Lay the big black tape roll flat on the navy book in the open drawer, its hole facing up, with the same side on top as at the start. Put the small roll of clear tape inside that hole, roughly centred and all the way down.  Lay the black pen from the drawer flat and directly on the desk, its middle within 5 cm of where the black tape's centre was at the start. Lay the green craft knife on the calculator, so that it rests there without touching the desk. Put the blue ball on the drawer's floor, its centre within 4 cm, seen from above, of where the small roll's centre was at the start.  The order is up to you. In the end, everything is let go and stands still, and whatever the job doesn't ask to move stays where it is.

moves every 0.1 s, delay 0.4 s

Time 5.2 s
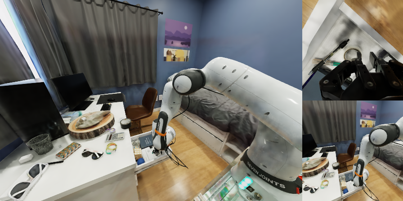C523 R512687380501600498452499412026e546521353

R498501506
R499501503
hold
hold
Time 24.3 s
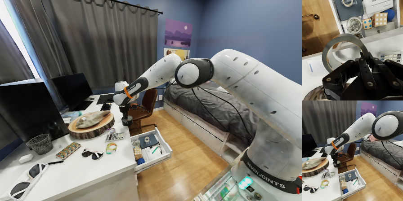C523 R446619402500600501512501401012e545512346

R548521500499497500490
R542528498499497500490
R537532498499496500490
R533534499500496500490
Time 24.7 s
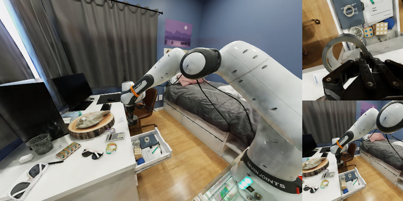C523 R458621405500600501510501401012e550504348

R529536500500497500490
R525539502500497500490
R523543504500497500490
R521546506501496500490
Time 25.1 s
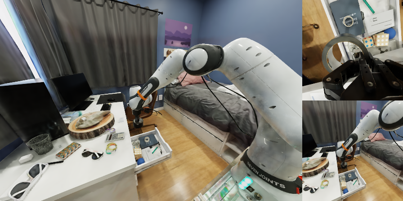C523 R470630406500600500510500401012e553501350

R520547507501496500490
R519548507501496500490
R517548507501497500490
R516548507501497500490
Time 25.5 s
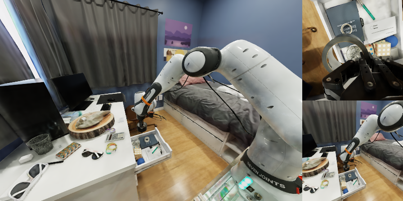C523 R479643406500600499510499401012e554504353

R515547507501497500490
R511545508501496500490
R506542508501496500490
R502536510501496500490
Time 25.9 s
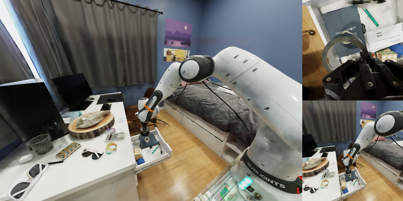C523 R484655406500600499510499401012e553510355

R498532510501496500490
R496527511501497500490
R495524511501497500490
R496521511501497500490
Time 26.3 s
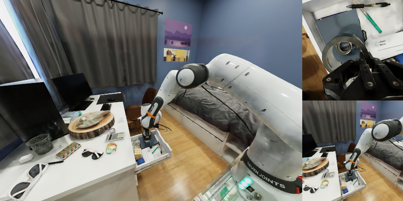C523 R489667405500600499510499401012e552517358

R496519510501497500490
R497515509501496500490
R498514508501496500490
R499514507502496500490
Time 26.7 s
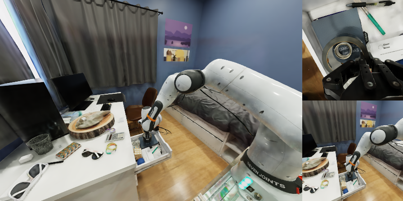C523 R489674406500600499510499401012e551523359

R500514507502497500490
R500513507501497500490
R500511507501497500490
R499509507501497500490
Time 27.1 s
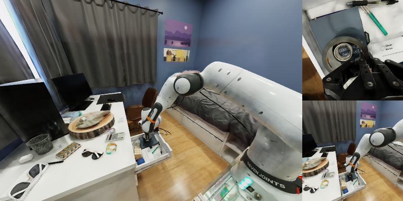C523 R489677406500600499510499401012e550526359

R498507508501497500490
R498506508501497500490
R498506508501497500490
R499506507501497500490
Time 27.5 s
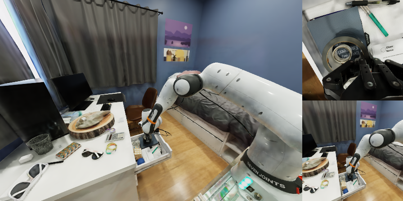C523 R489679405500600499510499401012e550527359

R500505504
R500503502
hold
hold
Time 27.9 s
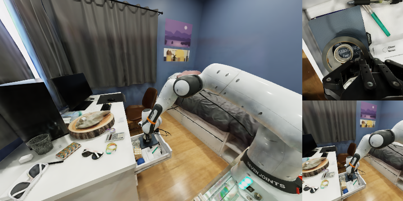C523 R489679406500600499512499401012e550528360

hold
hold
R501499499
R501499499
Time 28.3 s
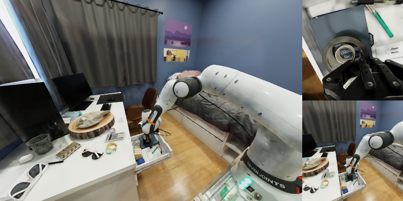C523 R489681407500600500513500401012e550530360

R501499499
R501499499
R501499499
R501499499
R500499501
R498499502
R498499502500500499519
R498499502500500499519
R499500501500500499519
R500501500500500499509
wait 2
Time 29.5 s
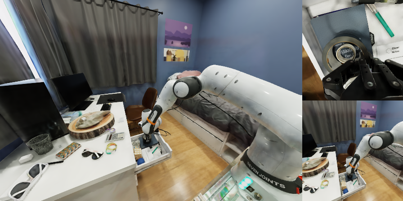C523 R488680408500600500513500401017e550530360

hold
hold
hold
hold
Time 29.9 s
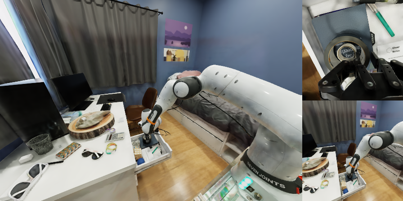C523 R488680408500600500514500401031e550530360

hold
hold
hold
hold
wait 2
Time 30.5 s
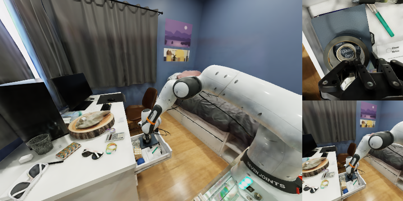C523 R488680408500600500514500401031e550530360

hold
R500493500
R500486500
R500479500
R501473499
R507471495500503499492
R513471491500505499492
R518478488502513498495
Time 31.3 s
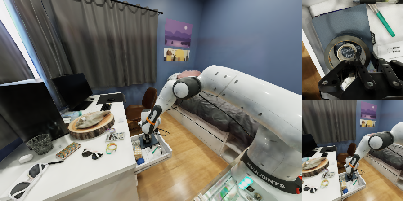C523 R487680409500600501514501401031e550529359

R520484487504519498500
R520490486505524499500
R519494485506526499500
R520495485507527500500
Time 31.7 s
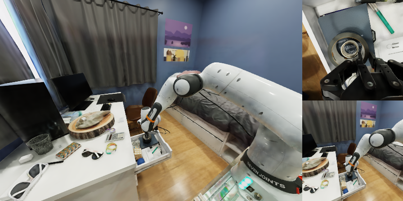C523 R487675410500600502511502401023e550526359

R521496486507528500500
R523496486507528500500
R524496486507528500500
R524496486507528500500
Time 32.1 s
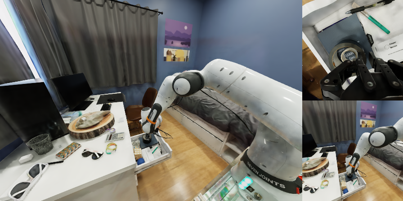C523 R491674408504600507489507401023e547523354

R524496486507528500500
R524497486507528500500
R525498487507529500500
R525500488507529500500
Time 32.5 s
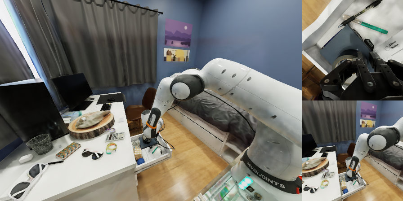C523 R496676406509599514460516410023e541522345

R526503488507528500500
R526505488507528499500
R527507488507528499500
R527507489507528499500
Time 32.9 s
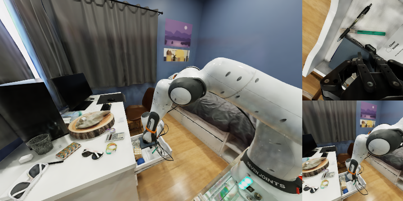C523 R501676403514597518439523424023e537522338

R527507489507529498500
R527507490506529498500
R526508491506529498500
R526512491505526498500
